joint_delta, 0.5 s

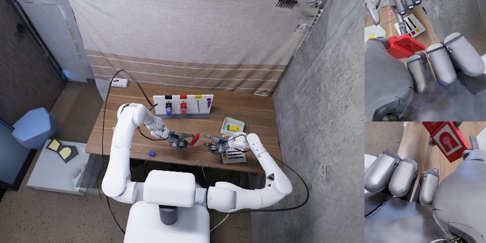R joints -35 -76 -29 -112 147 -53 -42, 446 -167 186, 41 89 -18, 36 2 93, 52, tips -27 -133 239, -24 -191 239, -4 -138 138, 19 -142 130, 32 -145 124. L joints -69 -3 168 -106 175 17 -23, 438 -98 191, 6 -100 -2, -36 -1 -93, 42, tips -51 142 230, -50 193 231, -18 138 131, 4 142 127, 23 144 123. Camera -184 -41 1394, 54 2 -84, 7 -100 2

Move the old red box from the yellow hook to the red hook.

R528560473493506527440503t500500500i500500500 L500500500500500500500458t500500500r500500500l500500500
